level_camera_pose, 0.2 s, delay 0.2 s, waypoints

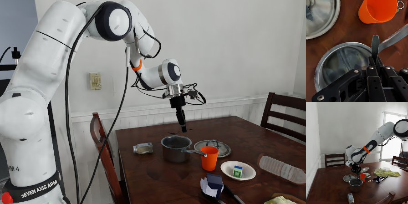R 142 367 900, 20 93 -32, -24 -27 -93, 7. Camera 527, -1 24 97, 100 3 0
R536592475520593468476473407007

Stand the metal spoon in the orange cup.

R547588466527575440436467430000
